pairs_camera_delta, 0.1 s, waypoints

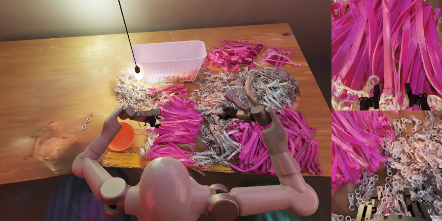R 334 14 1041, -39 -5 92, 71 -65 27, 42. L -46 73 1162, 68 22 69, 8 92 -37, 41. Camera 1198, -1 -39 -92

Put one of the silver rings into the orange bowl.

R: position x=+0 y=+0 z=+0 rotation rx=+0.2 ry=-0.1 rz=+0.0 grip=-1 | L: position x=-51 y=-24 z=-40 rotation rx=+4.7 ry=-1.5 rz=-12.8 grip=+1
